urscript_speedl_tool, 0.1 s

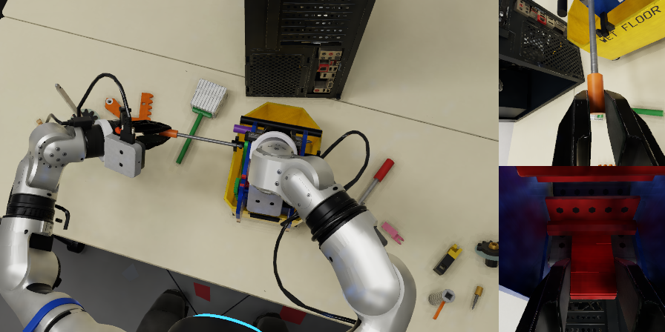R 44 751 298, 11 84 54, -98 1 19, 32. L -137 781 323, 84 45 31, -14 72 -68, 12. Camera 942, 0 95 32, 100 0 0

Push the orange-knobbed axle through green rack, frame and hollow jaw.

speedl(in_tool([0.000, 0.000, 0.000, 0.00, 0.00, 0.00]), a=5) # right
rq_move(255) # right
speedl(in_tool([0.008, -0.002, 0.015, 0.00, 0.00, 0.00]), a=5) # left
rq_move(255) # left
